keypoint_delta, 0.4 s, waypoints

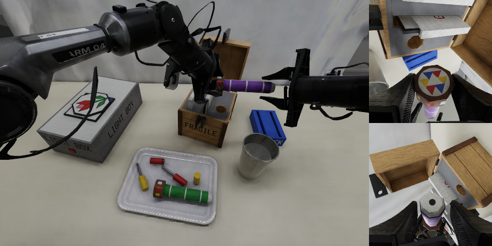R 213 264 369, -51 47 72, -5 82 -57, 41. L 90 273 398, 61 74 28, 15 -45 88, 44. Camera 492, 1 73 68, 100 -1 0

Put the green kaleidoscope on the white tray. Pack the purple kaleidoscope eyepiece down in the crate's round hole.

R508482458493509495492511482 L499499499494522460506482537
